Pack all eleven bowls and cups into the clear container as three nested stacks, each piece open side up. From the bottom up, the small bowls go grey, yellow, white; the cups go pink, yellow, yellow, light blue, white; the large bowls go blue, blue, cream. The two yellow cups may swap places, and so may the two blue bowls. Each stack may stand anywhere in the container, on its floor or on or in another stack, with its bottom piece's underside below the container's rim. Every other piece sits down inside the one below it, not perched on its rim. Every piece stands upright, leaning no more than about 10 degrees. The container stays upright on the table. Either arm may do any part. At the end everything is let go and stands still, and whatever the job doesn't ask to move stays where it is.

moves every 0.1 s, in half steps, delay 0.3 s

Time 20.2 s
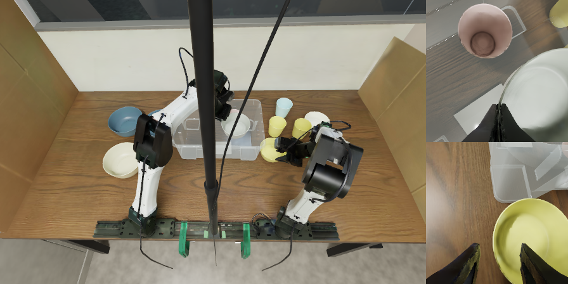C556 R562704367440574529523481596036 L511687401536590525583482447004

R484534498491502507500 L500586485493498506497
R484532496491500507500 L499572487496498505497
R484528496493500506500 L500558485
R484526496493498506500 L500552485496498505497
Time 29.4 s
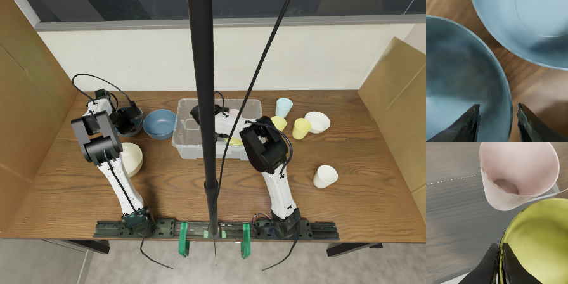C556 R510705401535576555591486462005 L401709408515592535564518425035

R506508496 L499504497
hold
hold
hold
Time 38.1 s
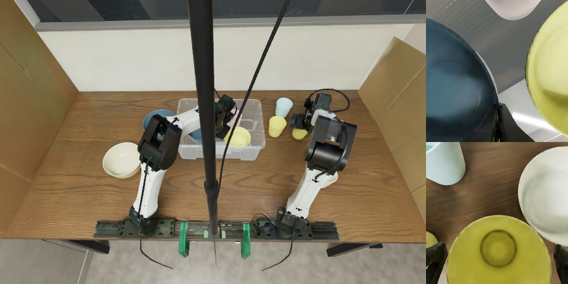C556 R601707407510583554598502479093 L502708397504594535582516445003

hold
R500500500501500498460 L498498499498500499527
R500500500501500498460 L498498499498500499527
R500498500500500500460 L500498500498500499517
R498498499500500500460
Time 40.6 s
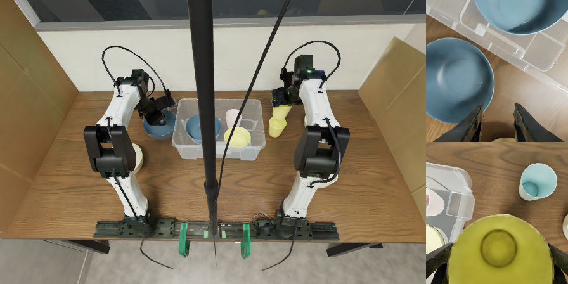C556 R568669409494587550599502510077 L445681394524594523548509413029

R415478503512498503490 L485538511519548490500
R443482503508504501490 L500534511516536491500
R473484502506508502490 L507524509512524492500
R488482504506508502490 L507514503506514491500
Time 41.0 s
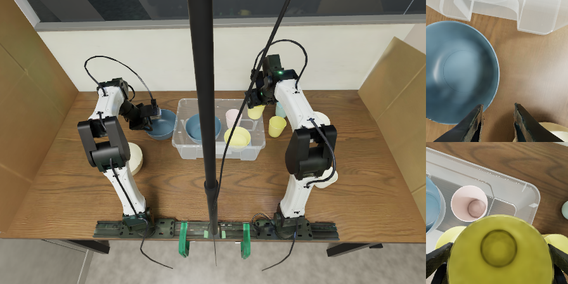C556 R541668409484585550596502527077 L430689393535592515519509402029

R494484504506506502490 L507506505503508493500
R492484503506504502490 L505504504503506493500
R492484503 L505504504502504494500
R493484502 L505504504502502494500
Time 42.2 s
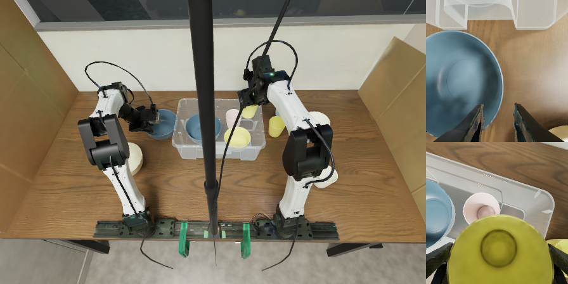C556 R534668410485584552597502525077 L430693394541590516503516401029

R500490500
R500490500
R500494500
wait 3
R480502518
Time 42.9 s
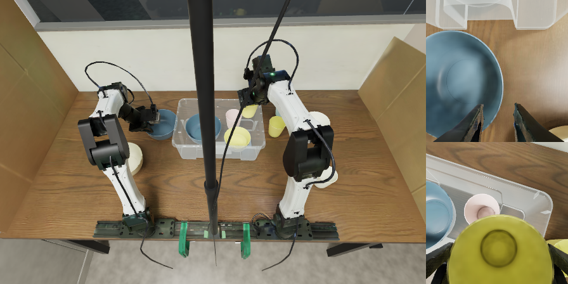C556 R534667409485584553597502525077 L430693394541590516503516401029

R460506536501498498490
R439524556498498499490
R433562566491500496490
R449604553483502495490
R465620540481504493490
R484624524485506494490
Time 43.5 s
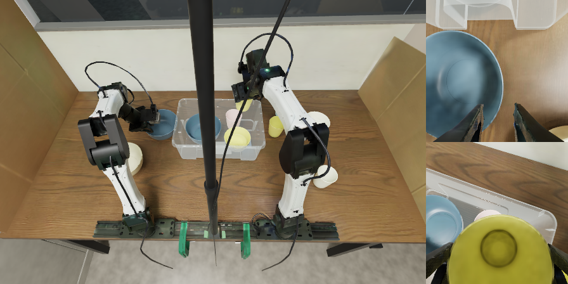C556 R527663415483580557596501528077 L430693394541590516503516401029

R497630514489506496490
R507642498484506496490
R511650487483504495490
R507622492487502495490
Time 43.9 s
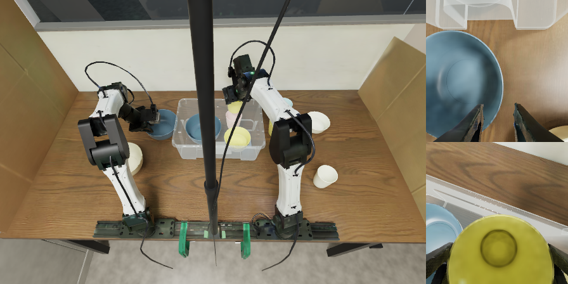C556 R520675422483582556596501527077 L430693394541590516503516401029

R507604492487502495490
R507584494487502495490
R507580494487502495490
R508576490484502496490
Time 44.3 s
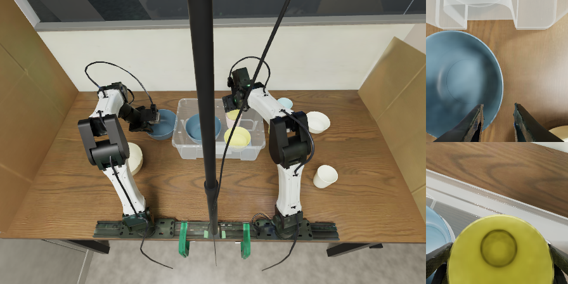C556 R520687423484581556596501526077 L430693394541590516503516401029

R509574488484502496490
R509570488484502496490
R507568488484502496490
R507568488484502496490
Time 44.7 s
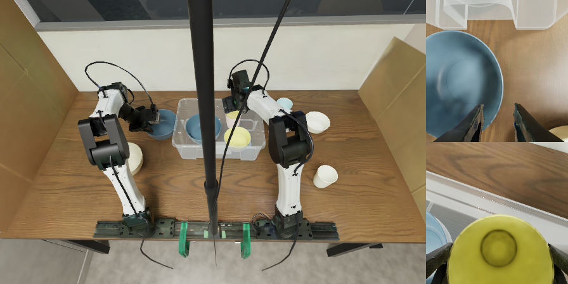C556 R520689424484580557597501526077 L430693394541590516503516401029

R509566488484502496490
R507558488486502497490
R507534494493502497490
R503510499
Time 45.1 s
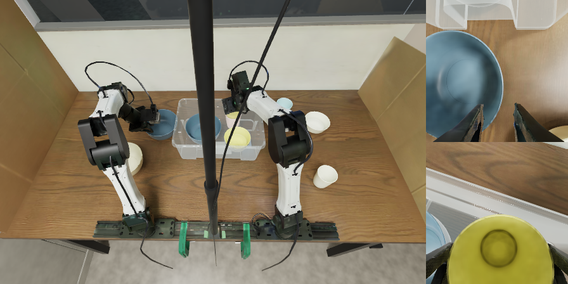C556 R520692424484582556597501526077 L430693394541590516503516401029

hold
hold
hold
R502498501500500500518
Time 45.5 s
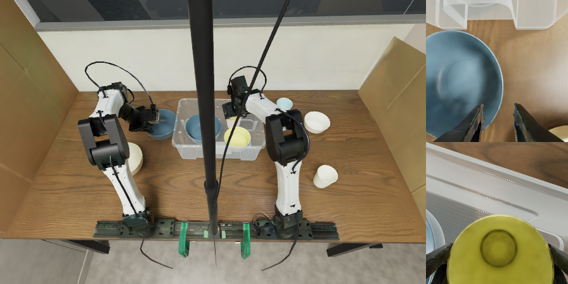C556 R521698422486584552597501525077 L430693394541590516503516401029

R502496501500500500518
R500496500500500500515
hold
R496460511507498503500
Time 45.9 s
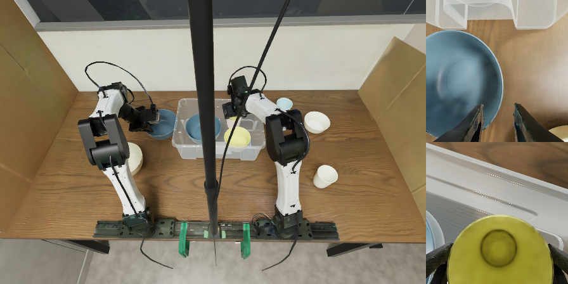C556 R521698422486584552597501525085 L430693394541590516503516401029

R493424523514500503500
R495396524516500504500
R496374526517500505500
R511382511511500504500
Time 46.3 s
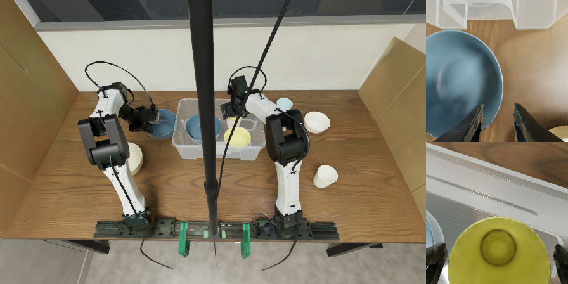C556 R521698422486585551597501525093 L430693394541590516503516401029

R523388502509502504500
R557408497506502500500
R588418494504504500500
R626430491503504497500
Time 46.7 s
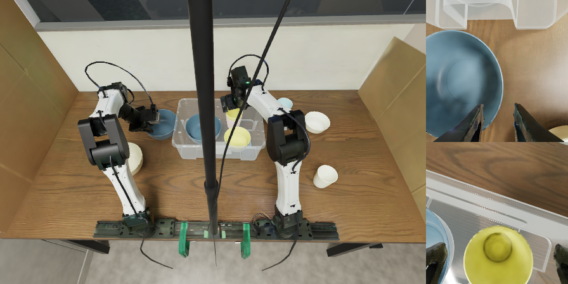C556 R521687423486584552597501525093 L430693394541590516503516401029

R646438490504502495500
R654450490503498493500
R657466484500494489500
R655482483496492488500
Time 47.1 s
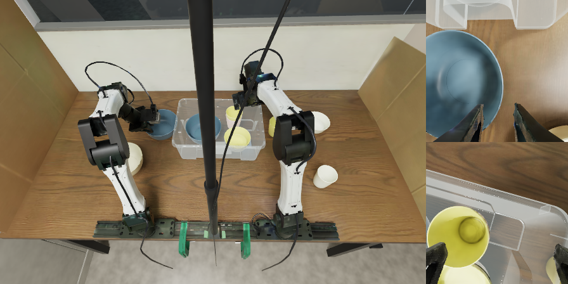C556 R537684421493588547598498518093 L430693394541590516503516401029

R653488483497492486500
R650498486497490486500
R650510490495490485500
R646528490492490486500
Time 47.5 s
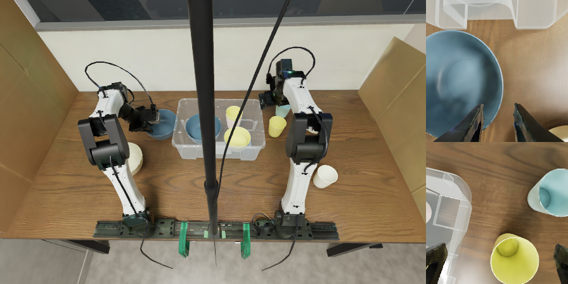C556 R566684418500591542599493514093 L430693394541590516503516401029

R641542491492490488500
R618548490493488491500
R599548494495488491500
R562532505501486492500
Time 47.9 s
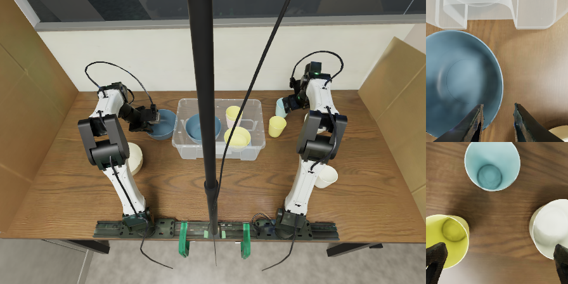C556 R592688415508592537598487512093 L430693394541590516503516401029

R536522512505486493500
R515508512506488496500
R504508501500492500500
R500510494497494503500
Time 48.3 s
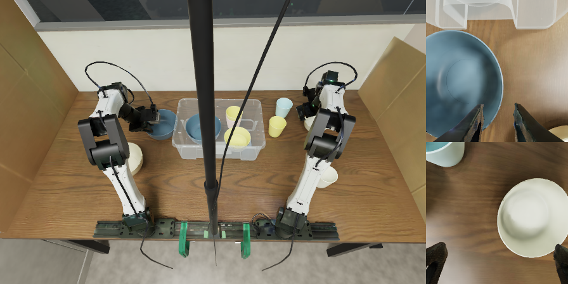C556 R608697413511593534597483515093 L430693394541590516503516401029

R500510494
R500510494
R502510494
R500508496
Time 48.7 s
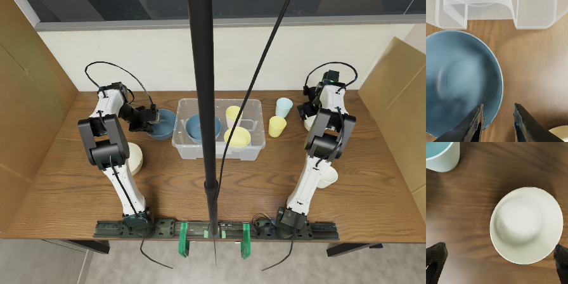C556 R609696415512592537597480517093 L430693394541590516503516401029

R499504497
hold
hold
hold
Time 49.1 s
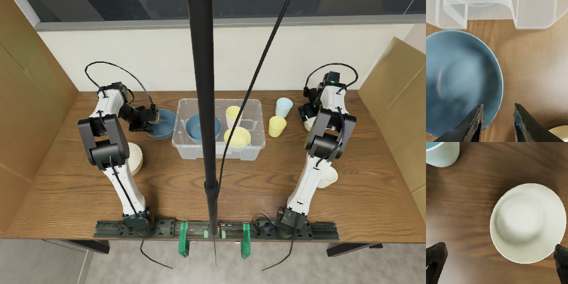C556 R610698414511593535597481518093 L430693394541590516503516401029

hold
hold
hold
R500510500500500500460
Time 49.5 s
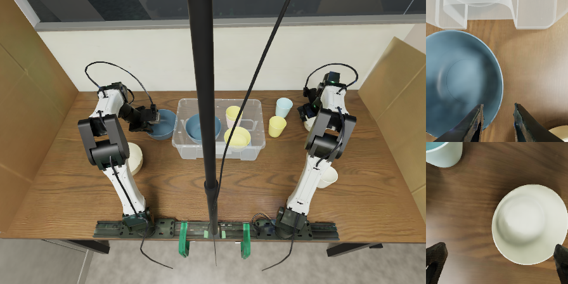C556 R609698414510593536597482519093 L430693394541590516503516401029

R497522501498500499460
R497536503497500501463
R496546505497500501481
R495554507497500501491
R493558506
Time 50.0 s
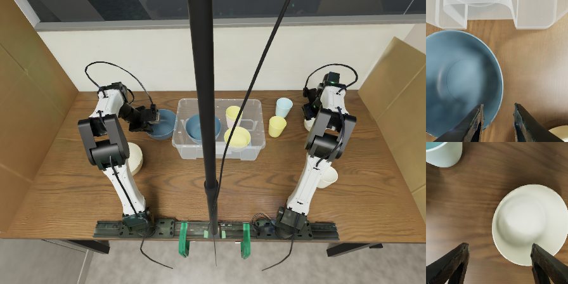C556 R609699414510593536597482519049 L430693394541590516503516401029

R493554506
R492550503
R494540504
R494532504
